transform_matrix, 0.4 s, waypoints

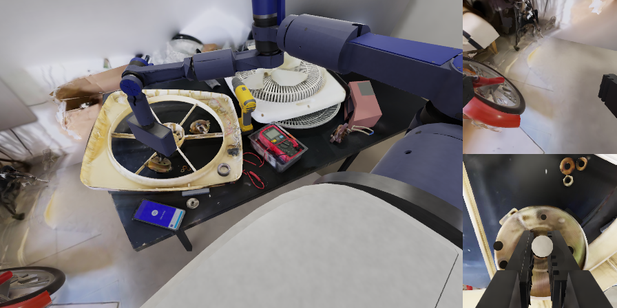R 530 -189 123, -1 0 -100, -97 -26 1, 8. L 591 418 53, 83 -2 -56, 0 -100 3, 82. Base. Head -43 53. Camera 23 -54 739, 44 -41 -80, -68 -73 0
right matrix: 0.257 -0.966 -0.007 0.530 -0.966 -0.257 0.003 -0.189 -0.004 0.006 -1.000 0.123; gripper: 0.008
left matrix: 0.561 -0.002 0.828 0.591 0.023 -1.000 -0.018 0.418 0.828 0.029 -0.561 0.053; gripper: 0.082
base: 0.000 0.000 0.000
head: -0.752 0.925

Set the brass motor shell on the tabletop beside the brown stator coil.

right matrix: 0.257 -0.966 -0.007 0.530 -0.966 -0.257 0.003 -0.192 -0.005 0.006 -1.000 0.167; gripper: 0.000
left matrix: 0.560 -0.002 0.829 0.591 0.023 -1.000 -0.018 0.418 0.828 0.029 -0.559 0.053
base: 0.000 0.000 -0.001
